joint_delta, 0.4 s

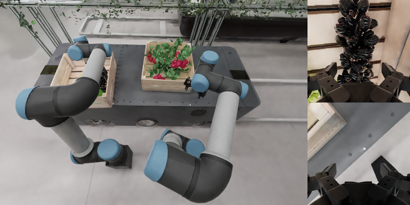R joints -205 -116 116 -89 -90 19, 331 -254 142, 0 1 -100, -69 -72 0, 85. L joints -174 -76 87 -81 -99 7, 485 392 74, -33 -19 -92, 4 -98 19, 85. Camera -151 9 832, 51 -2 -86, 0 -100 2

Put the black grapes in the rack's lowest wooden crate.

L502505546453493505496
